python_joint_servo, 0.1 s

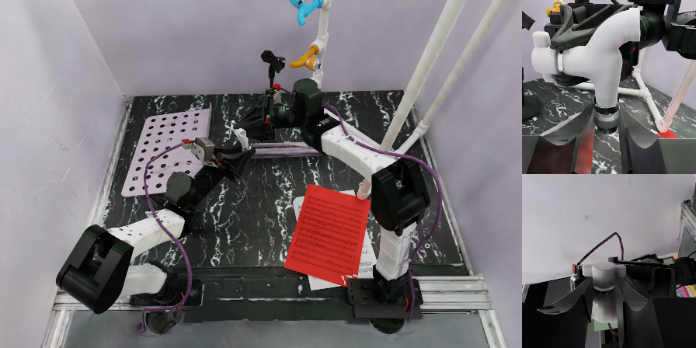R joints 31 109 88 13 -57 94, 345 87 312, 3 100 -9, -20 -8 -98, 21. L joints -29 72 25 66 16 -17, 306 68 274, 66 -68 31, -75 -63 21, 19. Camera -177 19 949, 52 2 -86, 0 -100 -2
right.servo_j([0.538, 1.908, 1.533, 0.229, -0.996, 1.646])
right.gripper.move(0.021)
left.servo_j([-0.511, 1.265, 0.434, 1.157, 0.275, -0.303])
left.gripper.move(0.019)

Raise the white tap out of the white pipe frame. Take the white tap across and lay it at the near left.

right.servo_j([0.537, 1.911, 1.533, 0.223, -0.993, 1.644])
right.gripper.move(0.000)
left.servo_j([-0.508, 1.267, 0.439, 1.149, 0.287, -0.298])
left.gripper.move(0.000)
